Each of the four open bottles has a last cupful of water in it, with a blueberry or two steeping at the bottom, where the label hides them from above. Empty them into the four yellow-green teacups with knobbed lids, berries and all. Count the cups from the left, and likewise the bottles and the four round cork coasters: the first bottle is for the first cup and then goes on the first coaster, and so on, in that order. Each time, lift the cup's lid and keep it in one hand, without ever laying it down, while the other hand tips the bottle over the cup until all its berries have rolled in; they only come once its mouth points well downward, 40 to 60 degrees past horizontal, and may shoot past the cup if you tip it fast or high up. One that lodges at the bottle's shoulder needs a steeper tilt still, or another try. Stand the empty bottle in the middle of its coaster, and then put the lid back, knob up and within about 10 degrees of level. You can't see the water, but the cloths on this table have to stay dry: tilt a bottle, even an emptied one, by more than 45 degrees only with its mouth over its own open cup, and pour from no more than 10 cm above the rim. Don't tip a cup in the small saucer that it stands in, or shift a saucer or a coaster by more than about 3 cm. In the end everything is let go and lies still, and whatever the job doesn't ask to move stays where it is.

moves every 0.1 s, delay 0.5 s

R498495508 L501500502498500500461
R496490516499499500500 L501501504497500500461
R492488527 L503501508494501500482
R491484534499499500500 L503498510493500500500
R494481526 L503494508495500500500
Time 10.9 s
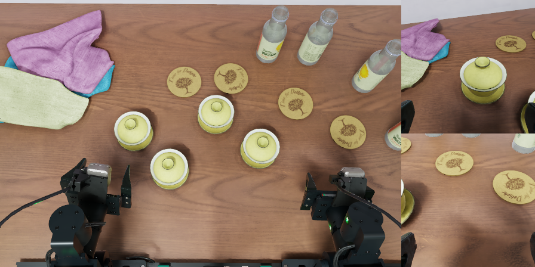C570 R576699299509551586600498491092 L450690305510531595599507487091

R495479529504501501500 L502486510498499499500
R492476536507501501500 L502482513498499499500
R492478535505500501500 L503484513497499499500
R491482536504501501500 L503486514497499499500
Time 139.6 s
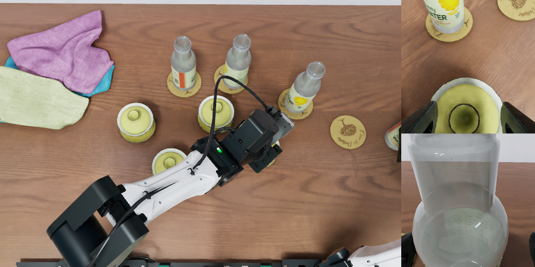C570 R635701330495523597600503504090 L543701326555570545564499423052

R497501503 L498515501497498503500
R498501502 L498514501498498503500
L498511501498499502500
L498506501
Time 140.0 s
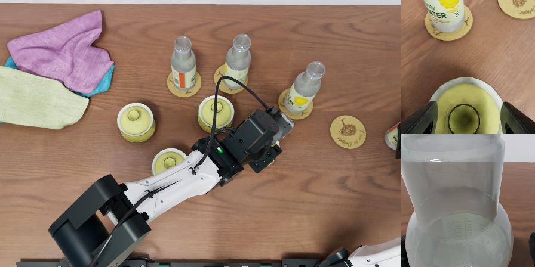C570 R635701332496523597600503504090 L543702327555571545564499423052

L498502501
L499501501
L499501501
L499501501
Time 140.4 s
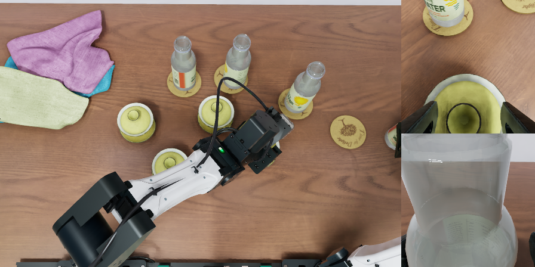C570 R635701332495523597600503504090 L543705326553573544564499423052

hold
hold
hold
R497500500500500500460 L498500501500500500463
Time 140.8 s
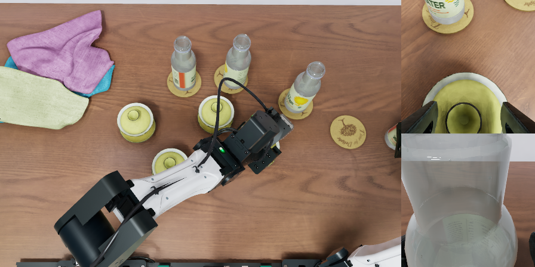C570 R635701332495523597600503504090 L543706326553573543564499424052

R495500500500500499460 L498500502500500500463
R495500500500500500480 L499500501500500500483
R496500498500501500489 L499499501500500500489
R496500497500501501489 L499499501500500500489
R496501497500500501488 L499499501500500500489
R495496497500500500490 L499495501501500499490
R496490497501500499490 L499491501
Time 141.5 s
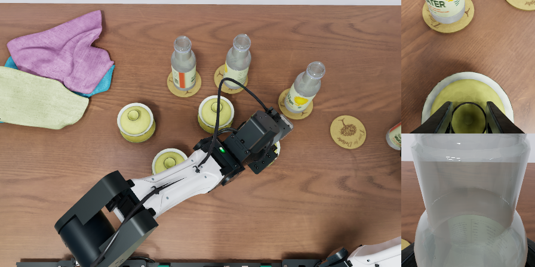C570 R634701333496523597600502504061 L543706326553573544565499424027

R482484493501495498490 L500484501503500497490
R469478490502490498490 L500476502504500495490
R456476487502485497490 L498473503504500495490
R449480485502481498490 L496469503505500495490
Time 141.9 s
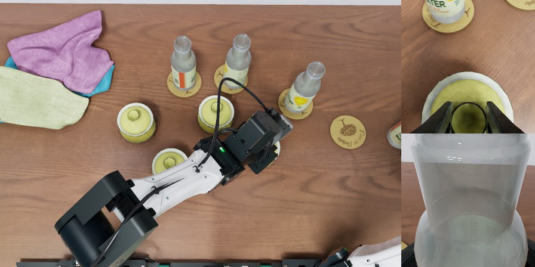C570 R635701333496522597600501504061 L543706326553573544565499424027

R449484485502481498490 L494470503504500495490
R448486485503481498490 L492472504504500495490
R446488484503481499490 L490476504503501496490
R445490483503481500490 L489478503503501497490
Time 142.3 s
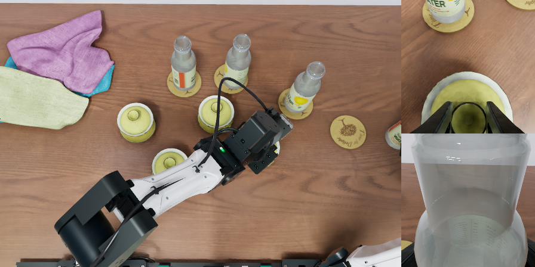C570 R628696331489524597599503511061 L543704327553572544565499424027

R459491486504485499490 L491482501503502497490
R459492486504485500490 L491483499503503497490
R455494484501485502490 L489484498502503498490
R448494483501483503490 L486485498501503498490
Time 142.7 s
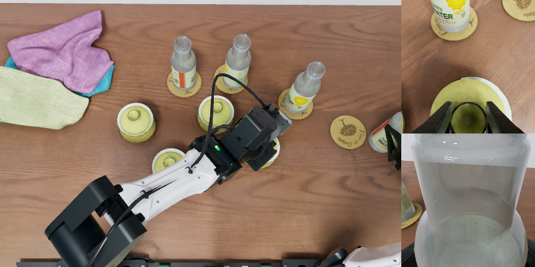C570 R616694328474525593597507525061 L541699328554570546566499425027

R460492486504487500490 L488489497501504499490
R461493485504487502490 L487490497501504499490
R456496482500487505490 L485492496500504499490
R450496480499485507490 L482491496500504499490
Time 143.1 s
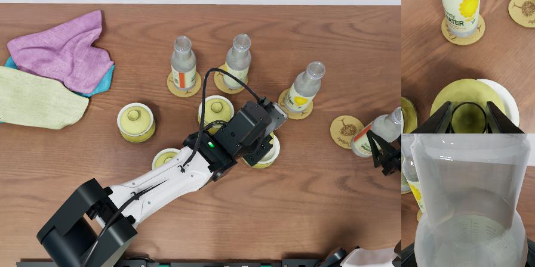C570 R604694324460526588592514537061 L538696330554569548567499426027

R463494484502489504490 L486492495501504499490
R464494483501489504490 L486493494500504500490
R459495479498488507490 L484495494500504500490
R453495478498486507490 L481494496500504500490
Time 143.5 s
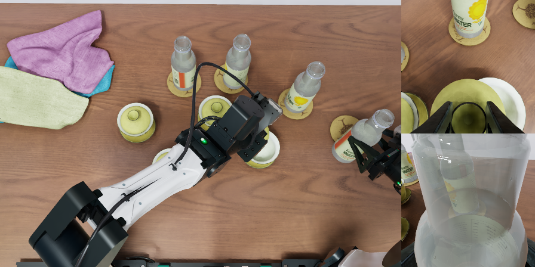C570 R592693321448527581586520548061 L535694332554569548567499426027

R453495477498486507490 L480493497500504500490
R453495476496486509490 L480494496500505500490
R458495476496487509490 L482495495500505500490
R458495477495486510490 L481495494500505500490
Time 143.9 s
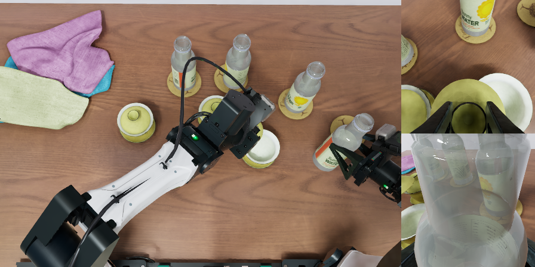C570 R580693317437528573578529556061 L531693333553570548567499426027

R457496476494485511490 L480495494499505500490
R463496479495487510490 L483496494500504500490
R462496480492486510490 L483496495500504499490
R461496480490485511490 L483497494500505500490
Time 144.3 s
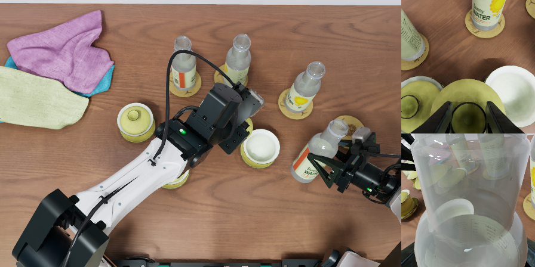C570 R565693310424529558565539565061 L524691335552571547568500426027

R469496483491488510490 L485498493499504500490
R474498487490490509490 L488497493500505499490
R476499490490490508490 L491496492500505499490
R477499491490490508490 L490497492500504499490
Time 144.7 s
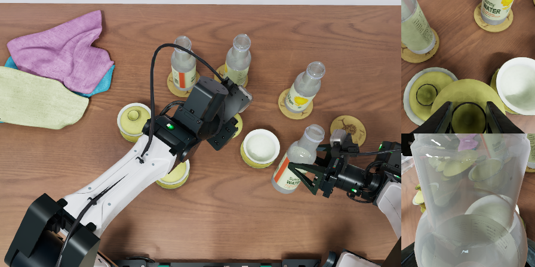C570 R555693306416529545554546571061 L519690336551572547568500426027

R482496494493491507490 L492497492500504499490
R486494498496493506490 L493497492500504499490
R488494499497494506490 L494497492500504499490
R490495498497495505490 L495496492501504498490
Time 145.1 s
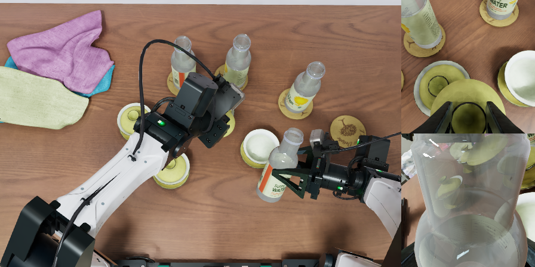C570 R545694302408528528540557572061 L514690337550573546568499426027

R491495499498495505490 L496495493501504498490
R491494499499496505490 L496496492501504498490
R491495498498495505490 L495497492501504499490
R493494497498497505490 L496497492500503499490
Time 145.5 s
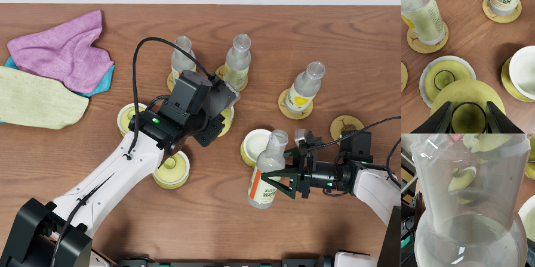C570 R541696301406528520534562571061 L513691337550574545567499426027

R496494498499498505490 L497498492500503499490
R498492498501499504490 L498497492501503498490
R498492497500499504490 L498496493501503498490
R498492497500499504490 L498497492501503498490
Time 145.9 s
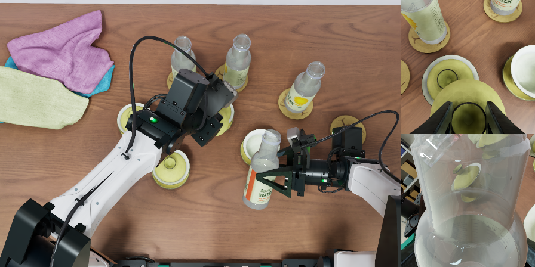C570 R538697302405529514530564571061 L512690337550574545567499426027

R498492497500499504490 L498497492501503498490
R498493498500499504490 L499497494501503498490
R499494498501499503490 L500498497
R499496499
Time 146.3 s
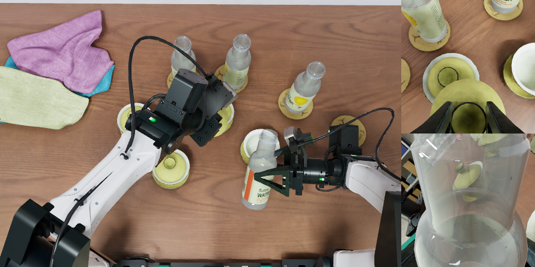C570 R538697302405528513529564571061 L511690337550574544567499426027

R500497500
hold
hold
hold
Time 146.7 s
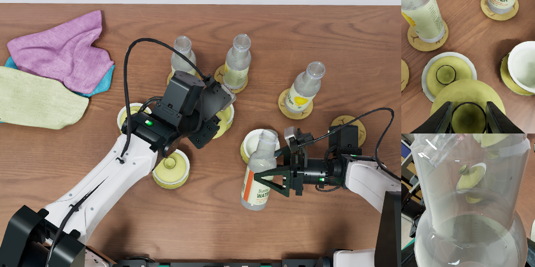C570 R537695301404525512526566570061 L511689335552573544565499424027

hold
hold
hold
hold
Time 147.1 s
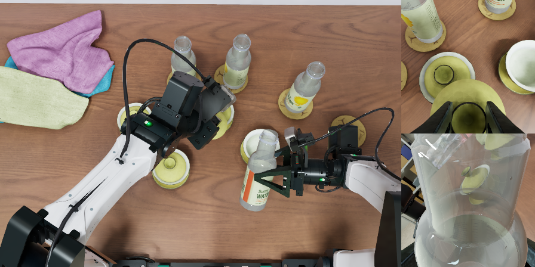C570 R537695301404525512526566571061 L511689335553573543565499424027

hold
R500504497496501500490
R499507494493501501490
R499511489486502501490
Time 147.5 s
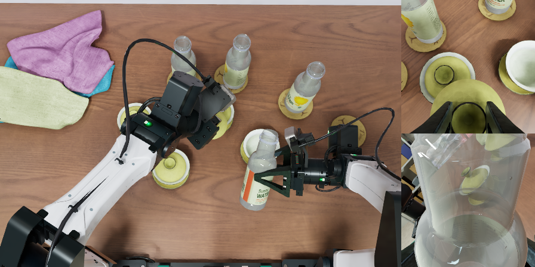C570 R537695301404525512526565571061 L511689335553573543565499424027

R498514485480503502490
R497516482474503502490
R497516482471504502490
R496515483468504502490
R495514483466504502490
R495511485466505502490
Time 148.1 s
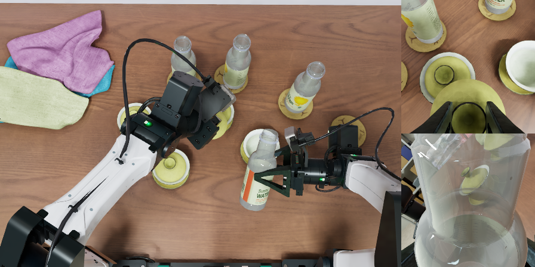C570 R537696300404525512526571566061 L511689335553573544565499424027

R495509485465505502490
R495505486464506503490
R495503488465506503490
R495500489463507503490
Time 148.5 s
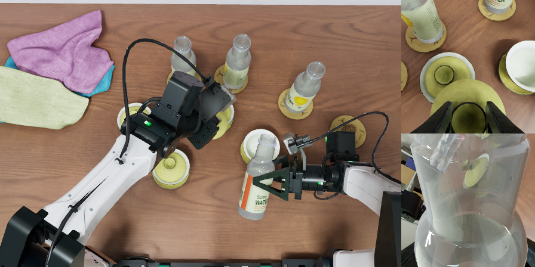C570 R536697298404525509526584548061 L511689335553573544565499424027

R495499489462507503490
R495498491462507502490
R496498493461507502490
R496497496462507502490
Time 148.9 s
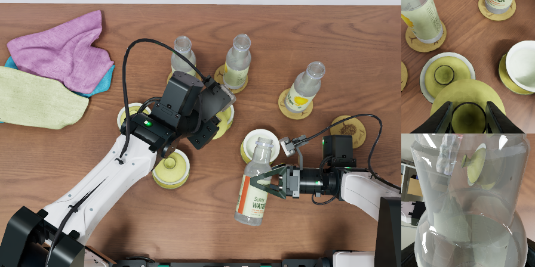C570 R535697297403524507525595521061 L511689335553573544565499424027

R496496498464508501490
R496495501464508501490
R497495502464508501490
R497496505463508501490
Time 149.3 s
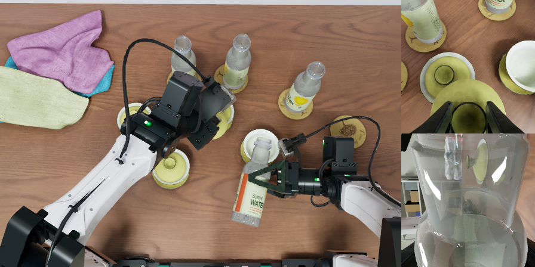C570 R533693297403522505522597491061 L511689335553573544565499424027

R497492509466508501490
R498489514467509501490
R498488516468509501490
R498489517468508501490
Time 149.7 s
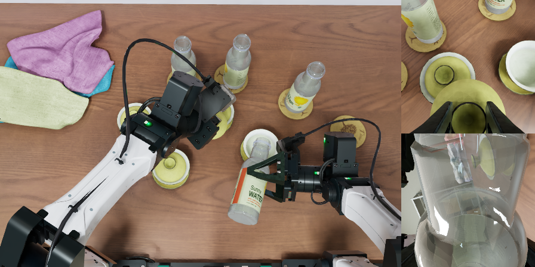C570 R532690298402521504518590461061 L511689335553573544565499424027

R499490518469508501490
R499492518469508501490
R500496517469507501490
R500501515472506501490
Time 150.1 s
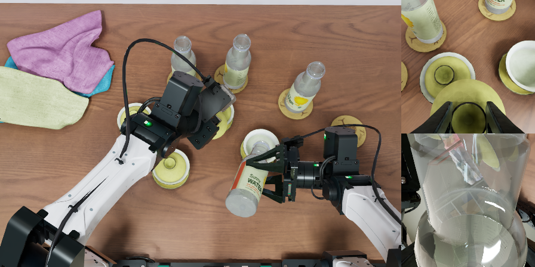C570 R531686301402520504513577437061 L511689335553573544565499424027

R501503514477505501490
R501503512480505501490
R501503509484504500490
R501503509485504500490
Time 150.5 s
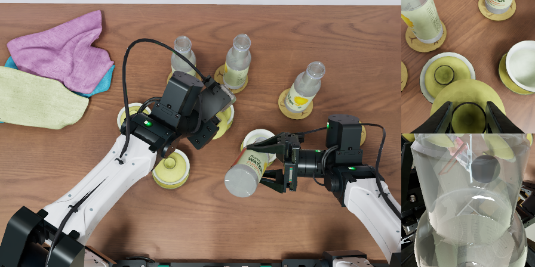C570 R531681307402518504507556417061 L511689335553573544565499424027

R502503511485504501490
R502505509487503500490
R501506507490502500490
R501505505494502500490
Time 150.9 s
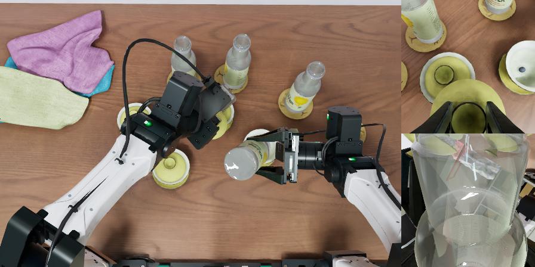C570 R531681310402517504504544410061 L511689335553573544565499424027

R501505504495502500490
R501506503496502500490
R501506503496501500490
R501507501496501499490
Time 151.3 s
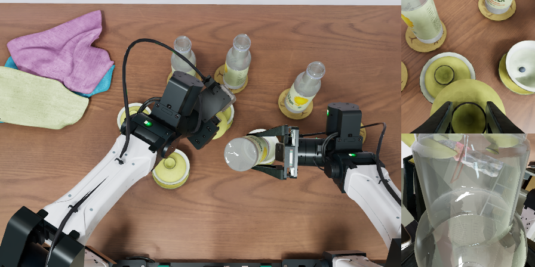C570 R531680311402517504502535406061 L511689335553573544565499424027

R501505500497501499490
R501502501
R501502501
R501502501
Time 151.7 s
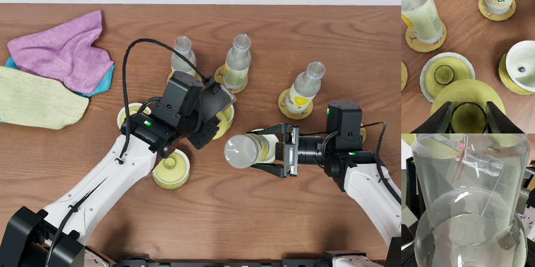C570 R531681312402517504502533406061 L511689335553573544565499424027

R500502501
hold
hold
hold
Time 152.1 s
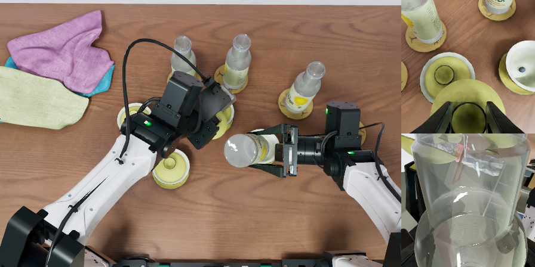C570 R531681312402517504502532405061 L511689335553573544565499424027

hold
hold
R500503493508498499490
R499506487517497498490
R499510482524495497490
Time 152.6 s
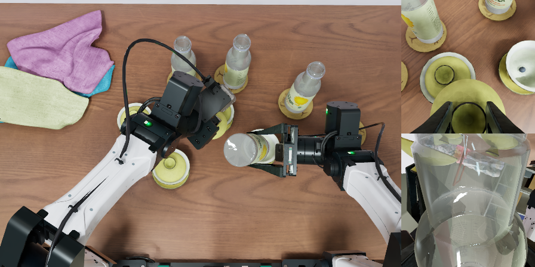C570 R531682312402518505501531405061 L511689335553573544565499424027

R499510479528495496490
R500510481531494496490
R500510481532494496490
R500512482532493496490
R501513482533493496490
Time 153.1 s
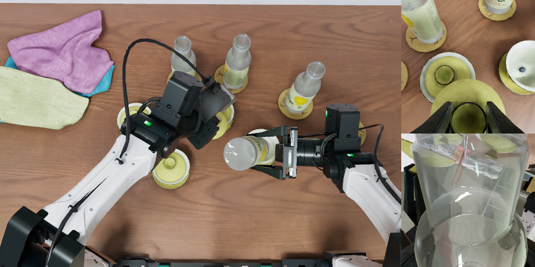C570 R531684309402519505503542409061 L511689335553573544565499424027

R502514483533492496490
R502514484534492497490
R502514486534492497490
R503515486533492497490
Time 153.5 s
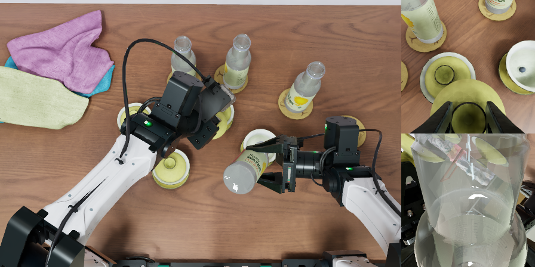C570 R532687305402521505509562422061 L511689335553573544565499424027

R504515488533492498490
R505515489533492498490
R504514489532491499490
R504512490532491499490
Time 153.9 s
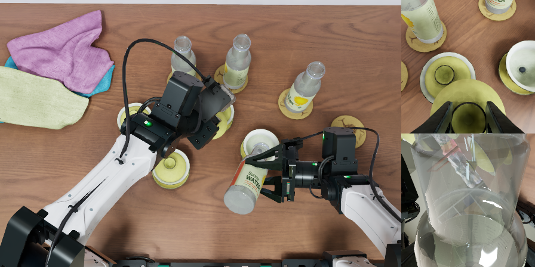C570 R531691300403523505517581444061 L511689335553573544565499424027

R504510493533491499490
R504507496535491500490
R504503500536491500490
R504500504537492500490
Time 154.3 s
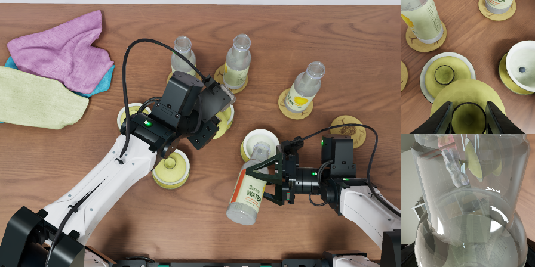C570 R533696297404526505524593473061 L511689335553573544565499424027

R504496508539492500490
R504494508537493500490
R504492509537493500490
R504490510536493500490
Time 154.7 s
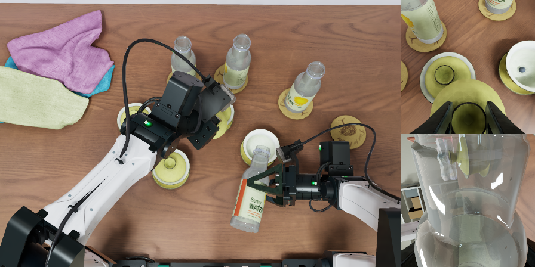C570 R534701294404527504527596494061 L511689335553573544565499424027

R504487512536494500490
R503485514536494501490
R503480516535495501490
R503476519534495501490
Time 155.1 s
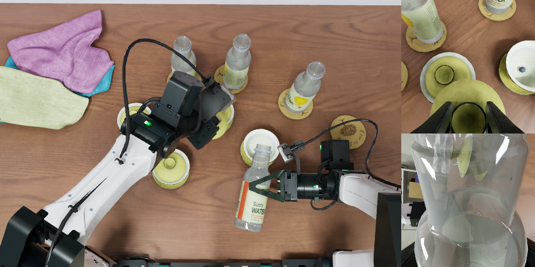C570 R535701295404528506529592526061 L511689335553573544565499424027

R509474516530499499490
R515473513528503498490
R523475508526508497490 L504501498
R527479505523512496490 L507502497
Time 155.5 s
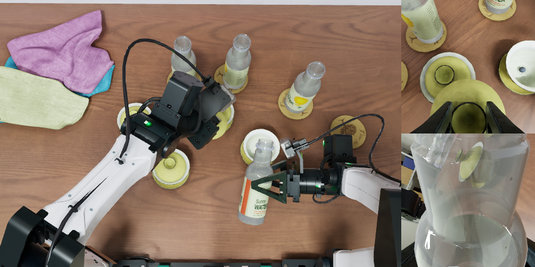C570 R536700298404528509528579555061 L511689335553573544565499424027

R531486501519515496490 L511503495
R533492498515517496490 L515505492
R535496503515518495490 L520508489
R536497507516519494490 L521510489
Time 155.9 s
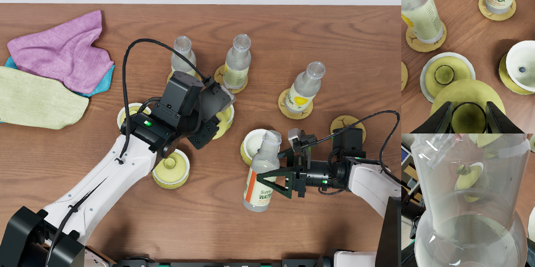C570 R542693302407527523535559573061 L511689335553573544565499424027

R536498512514518494490 L521513488497499501490
R534498514510517495490 L521516489496499502490
R524500510505512498490 L516516492496499502490
R524500511503512499490 L515514493497498502490
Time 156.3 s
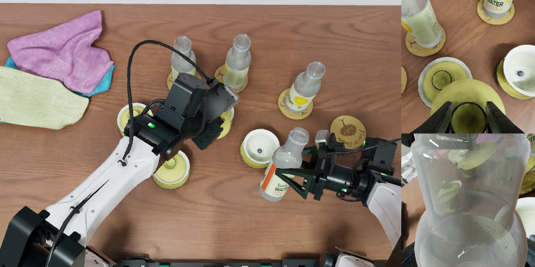C570 R552690304414526544551546573061 L515688334553571545565500424027

R527499515504512498490 L517511493
R527501515502512499490 L518510493
R528504515500513500490 L518511493
R531504517502514499490 L518510494
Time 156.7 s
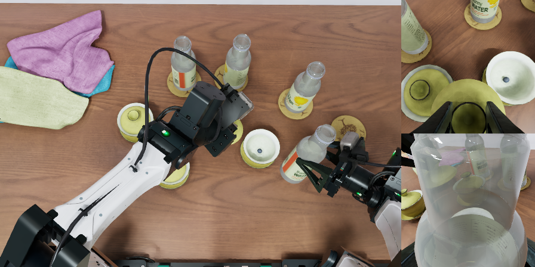C570 R564689311427523564568525569061 L521690331554572544564499423027

R530505517501514500490 L519508494
R531509518499515501490 L519507495
R533510519499516501490 L519505495
R532510519499516501490 L519503497
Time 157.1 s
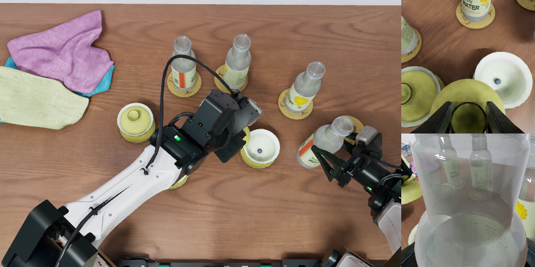C570 R575687318439519577579509561061 L526692328553573544564500423027

R533511520499516500490 L519501498
R532511520499516500490 L518500499
R532509519499515499490 L517500499
R528505516500513499490 L515500500
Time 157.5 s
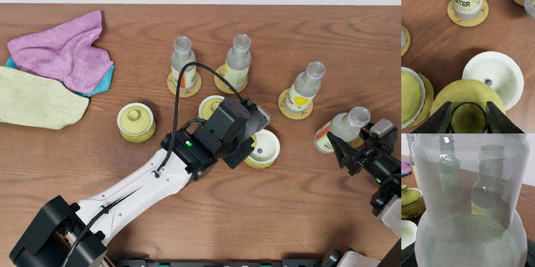C570 R585688326451516585587501550061 L530695325552574543564500423027

R525504514500510498490 L514499500
R521504512499508498490 L512499501
R519504510499507498490 L512498501
R516503509500506498490 L512498501
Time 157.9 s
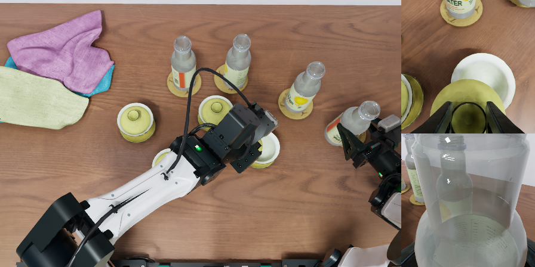C570 R591692330461517590592501539061 L533696324552574543564500423027

R515504508499506498490 L512499501
R514503507500505497490 L511499501
R514501508500505497490 L511499501
R514503507500505497490 L511499500
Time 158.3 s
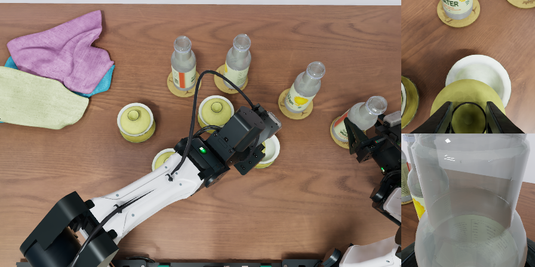C570 R597694334468518593595501532061 L534696323552574543565500424027

R511501506501504497490 L511498501
R509500504501503497490 L510498501
R508497503501502497490 L509498501
R507497503501502497490 L509499501
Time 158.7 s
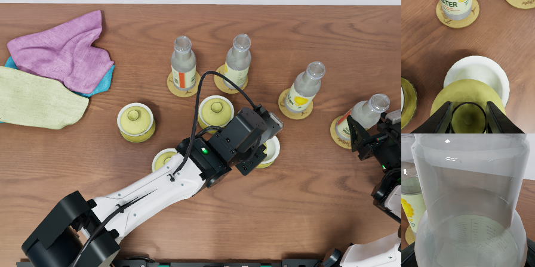C570 R599696336471520594596501529061 L535696323552574544565500424027

R507496503501502497490 L509499501
R506497503501502497490 L507499501
R505497502501501497490 L504499501
R504498501 L502499501
